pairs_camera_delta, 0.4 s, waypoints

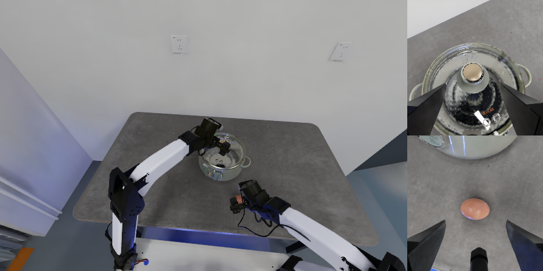R 176 286 740, -13 24 96, 97 -17 17, 79. L 72 30 774, 47 4 88, 76 50 -42, 71. Camera 828, 2 -68 -73

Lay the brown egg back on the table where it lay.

R: position x=+0 y=+0 z=+0 grip=+1 | L: position x=-2 y=-3 z=-4 rotation rx=+0.0 ry=+0.1 rz=-0.4 grip=+1
